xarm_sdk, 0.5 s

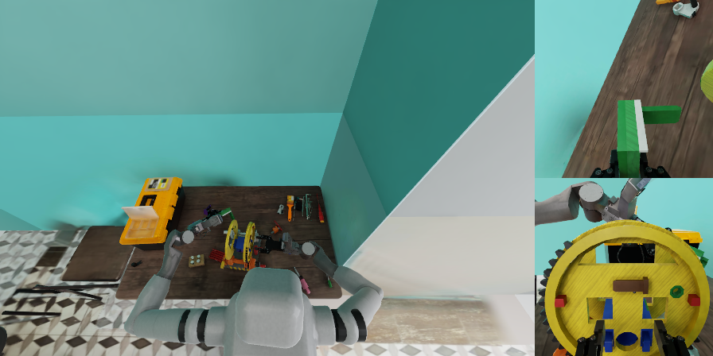R 366 61 156, 14 99 3, 99 -14 0, 52. L 529 279 181, 73 -48 -49, -68 -41 -61, 18. Camera -48 -1 1192, 64 1 -77, 0 -100 -1
right.set_servo_cartesian([366.0, 60.8, 156.4, -3.9, -88.0, -94.1])
right.set_gripper_position(633)
left.set_servo_cartesian([529.0, 278.7, 180.7, -129.1, -38.5, -96.4])
left.set_gripper_position(217)

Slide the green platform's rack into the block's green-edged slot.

right.set_servo_cartesian([366.0, 60.9, 156.2, -3.1, -88.0, -94.8])
right.set_gripper_position(638)
left.set_servo_cartesian([565.4, 220.3, 205.2, -141.9, -22.1, -93.7])
left.set_gripper_position(0)
